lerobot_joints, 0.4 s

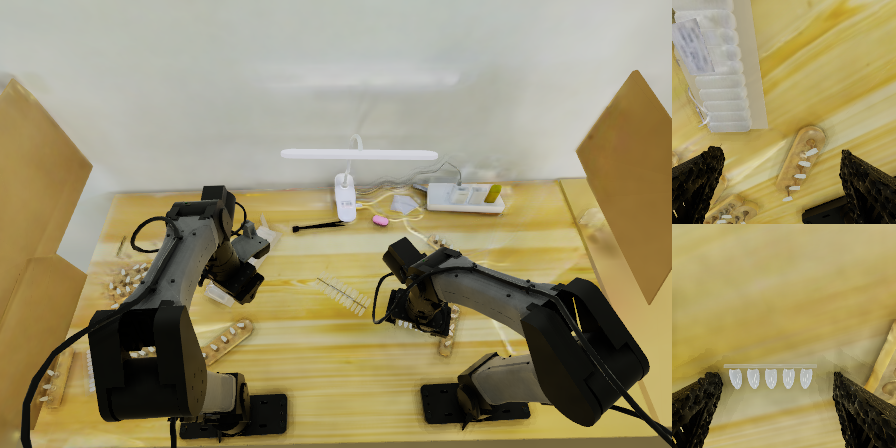R joints 30 79 36 -48 0 50, 158 -139 14, -2 -1 -100, -34 -94 2, 79. L joints 0 83 59 -67 0 36, 230 232 93, -2 0 -100, -60 -80 1, 82. Camera -104 35 828, 54 -2 -84, -5 -100 -1
{"right_j1.pos": 30.1, "right_j2.pos": 79.0, "right_j3.pos": 35.6, "right_j4.pos": -47.9, "right_j5.pos": -0.1, "right_j6.pos": 49.6, "right_grip.pos": 84, "left_j1.pos": 0.4, "left_j2.pos": 82.6, "left_j3.pos": 59.2, "left_j4.pos": -67.3, "left_j5.pos": 0.0, "left_j6.pos": 36.3, "left_grip.pos": 87}

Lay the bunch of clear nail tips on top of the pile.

{"right_j1.pos": 30.1, "right_j2.pos": 79.0, "right_j3.pos": 35.7, "right_j4.pos": -47.3, "right_j5.pos": -0.5, "right_j6.pos": 49.4, "right_grip.pos": 85, "left_j1.pos": 0.4, "left_j2.pos": 82.6, "left_j3.pos": 59.2, "left_j4.pos": -67.3, "left_j5.pos": 0.0, "left_j6.pos": 36.3, "left_grip.pos": 87}
